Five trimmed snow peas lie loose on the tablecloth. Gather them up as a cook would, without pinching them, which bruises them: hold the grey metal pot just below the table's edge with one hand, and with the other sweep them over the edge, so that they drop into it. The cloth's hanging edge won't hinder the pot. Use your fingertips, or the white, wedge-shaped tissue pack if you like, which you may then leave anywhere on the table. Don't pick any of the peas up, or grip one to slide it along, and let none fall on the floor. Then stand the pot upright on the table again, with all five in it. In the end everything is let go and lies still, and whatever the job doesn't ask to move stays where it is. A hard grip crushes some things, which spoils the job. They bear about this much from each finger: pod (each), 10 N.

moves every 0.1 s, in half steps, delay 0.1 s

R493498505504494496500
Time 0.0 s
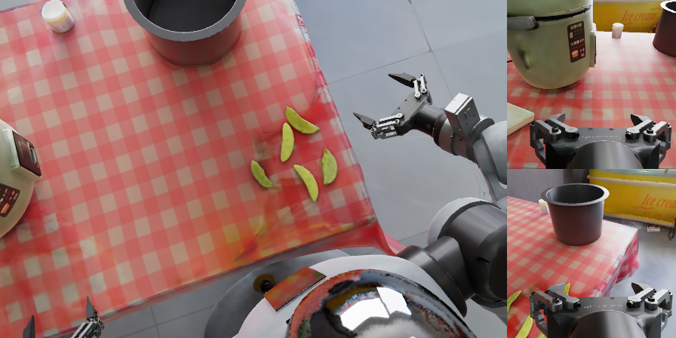C578 R546770345441559555570504571102e625731222 L407775249479561576596497529102e490722127

R485494511507490490500
R472490518511482485500
R466486523515476481500e561478581
R463484523516472480494e568470595
R463488520515470478494
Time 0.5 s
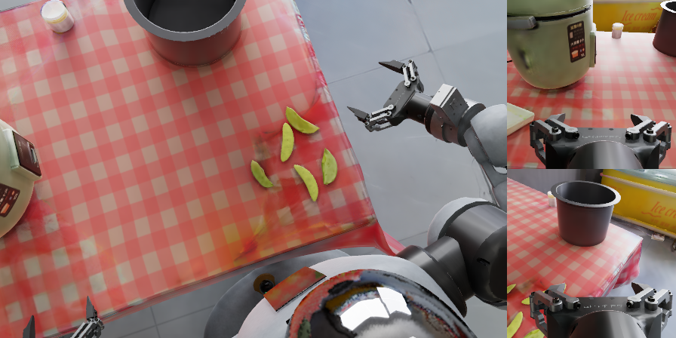C578 R542768348440561552560490580102e632729234 L407775249479561576596497529102e490722127

R464488524516472477493
R464488524518472478500
R463488523518472478500
R466488523516472477500e534454608
R466488523515472478495e530446612
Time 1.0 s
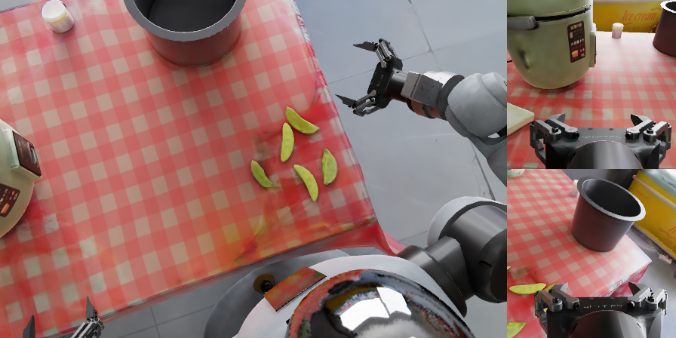C578 R534766354441566547534468588095e643723258 L407775249479561576596497529102e490722127

R467488524516472477495
R466490525516472477494
R464488524515472478500
R464490527515472478500
R463490528516470477500
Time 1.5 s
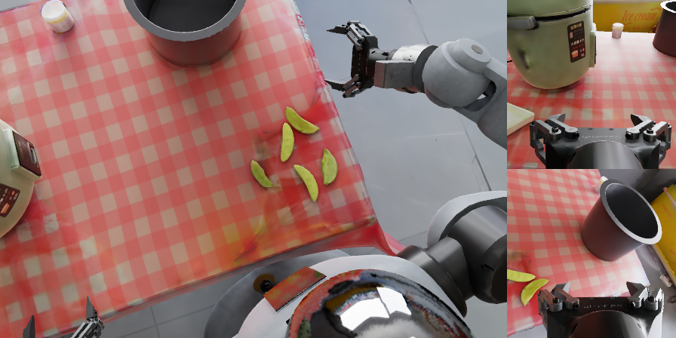C578 R526764359443571542505452588089e646708285 L407775249479561576596497529102e490722127

R463492531516470477494
R463492531513472477494
R462494533510472477493e448340618
R462494536512470475500
R460500537510468474494
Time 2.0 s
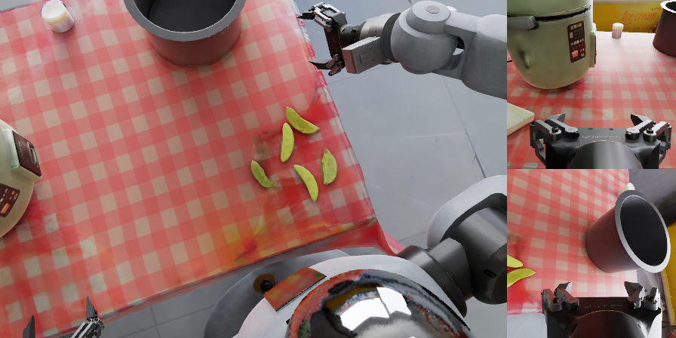C578 R517762366447577536473445579082e638680313 L407775249479561576596497529102e490722127

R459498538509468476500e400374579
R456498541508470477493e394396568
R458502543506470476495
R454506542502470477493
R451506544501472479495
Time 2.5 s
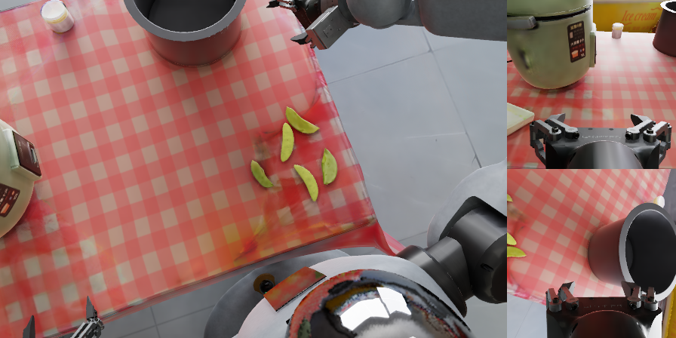C578 R507762374455585526441450563073e614653332 L407775249479561576596497529102e490722127

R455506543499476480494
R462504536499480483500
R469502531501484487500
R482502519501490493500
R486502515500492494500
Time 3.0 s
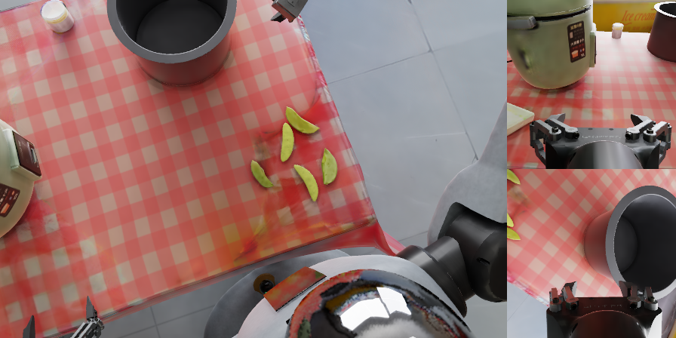C578 R498763382463591518424460551067e593646340 L407775249479561576596497529102e490722127

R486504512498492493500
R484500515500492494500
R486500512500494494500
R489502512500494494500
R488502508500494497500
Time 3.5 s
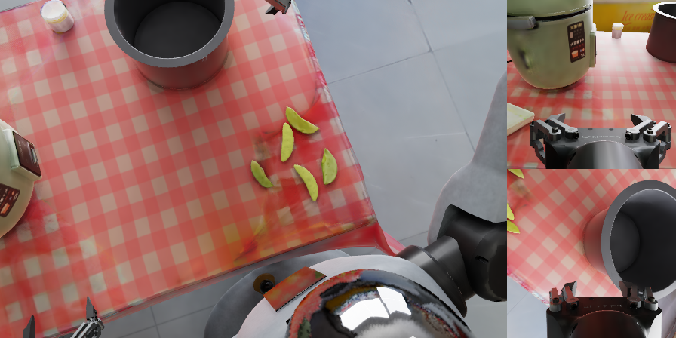C578 R495763385467593515419464546067e585645342 L407775249479561576596497529102e490722127

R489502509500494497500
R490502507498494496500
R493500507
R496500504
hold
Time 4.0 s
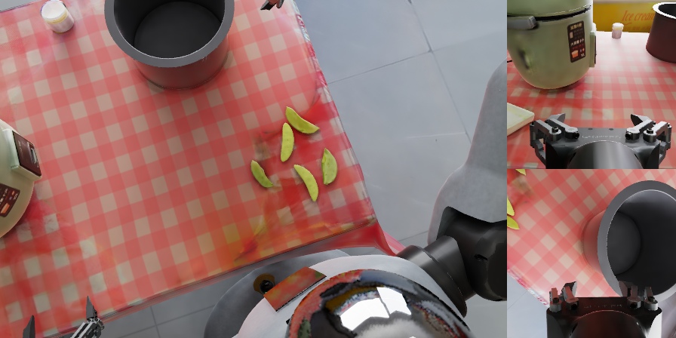C578 R493764387469594513416467543067e581645343 L407775249479561576596497529102e490722127

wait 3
R489504485500494500500
R478510471500490500500
R469518460500488500493
R467526459500486500493
R470538470501490499490
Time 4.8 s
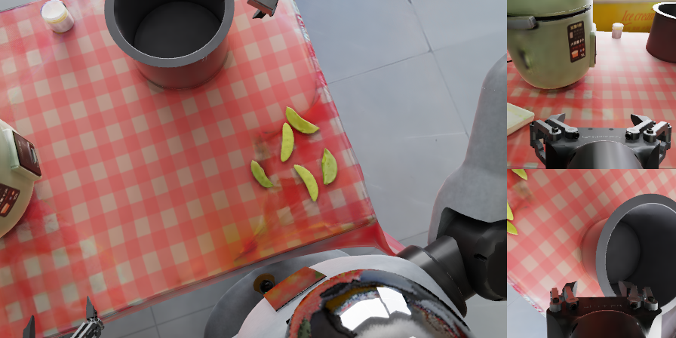C578 R489766382468594511413466537063e578646343 L407775249479561576596497529102e490722127

R474548481500494500493
R479554494500496500489
R483554504500498500491
R489532503500500500494
R492526503500500500489
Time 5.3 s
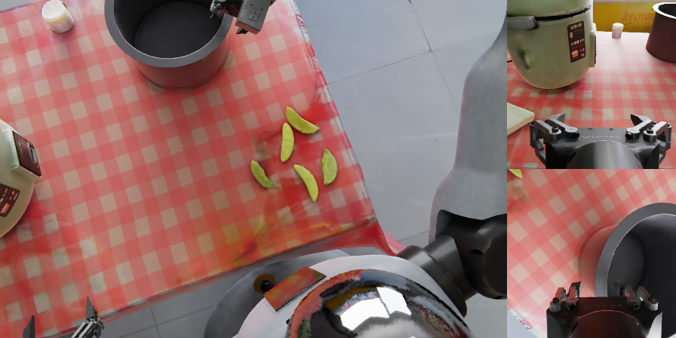C578 R484777379468594509412467533049e571651346 L407775249479561576596497529102e490722127

R489526506500500500490
R494522503501500499460
R497506503500500500460
R500498503500500500471
R504502501500502500481
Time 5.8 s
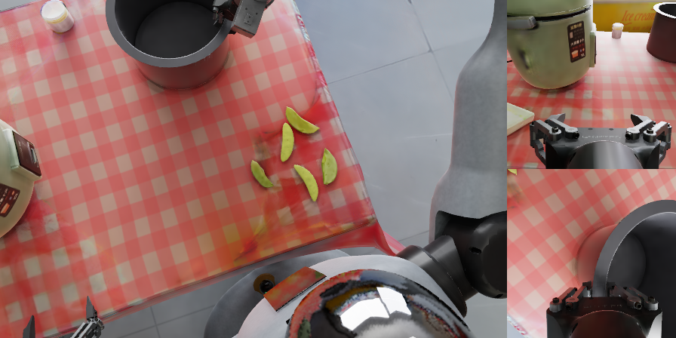C578 R481781379468594509412466533020e568653347 L407775249479561576596497529102e490722127

R504502501500502500481
R504502501500502500481
R503488503
R503476503
R500460503503500503490
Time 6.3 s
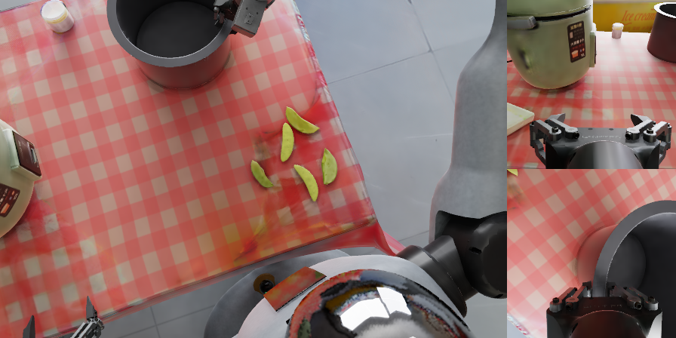C578 R482780379468594509412467534020e568653347 L407775249479561576596497529102e490722127

R494452503e528484493
R492462506e520492496
R482474505502498507490
R485484505
R486486506
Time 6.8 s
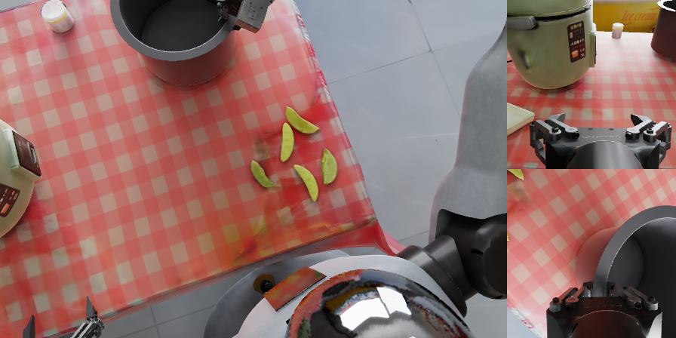C578 R484776379468594509412467533019e572651346 L407775249479561576596497529102e490722127

R486486506
R485486505
R487488505
R493492505
R497496503
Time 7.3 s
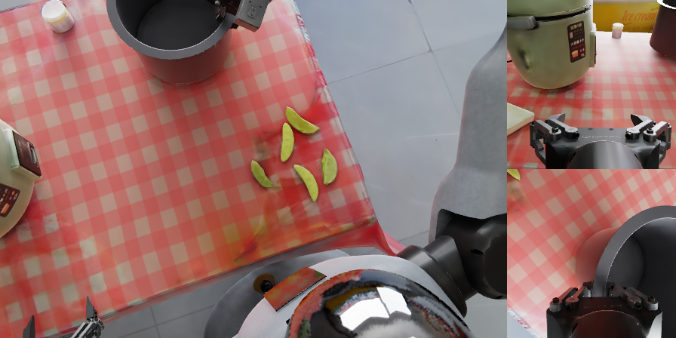C578 R482775379467594509412466533019e572651346 L407775249479561576596497529102e490722127

R497498503
hold
hold
hold
hold
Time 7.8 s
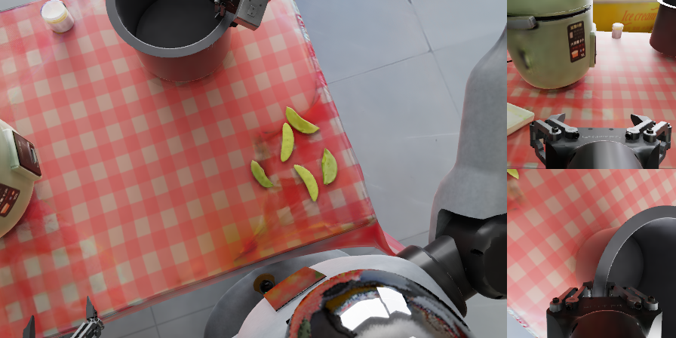C578 R482774380466594510412465533019e573651346 L407775249479561576596497529102e490721127

R521500498
R542500495500502500490
R564502496 Le481476485
R569504496 Le475468480
R569502496 L504504498
R568502494499502499490
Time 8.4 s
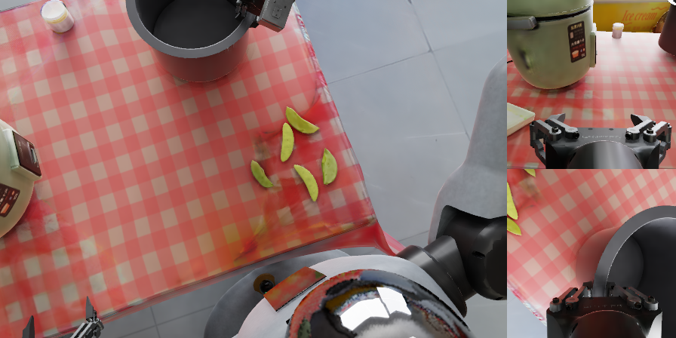C578 R494774379466594510413465533019e583650344 L407775249479561576596497529102e487718125

R568502494
R569502493 Le472468483
R570504491500504500490 Le469462480
R569504493
R568502492
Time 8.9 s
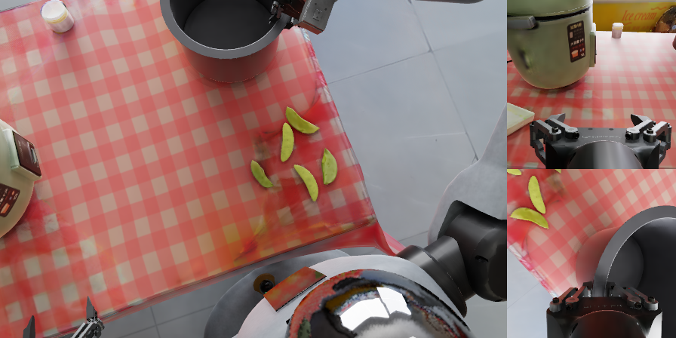C578 R510774379467594511413465535019e597650340 L407775249479561576596497529102e484714123

R568502492
R568502492 Le473468486
R569504493499502499490e567526469 Le468464484
R568504492e568530468
R566504490497504500490
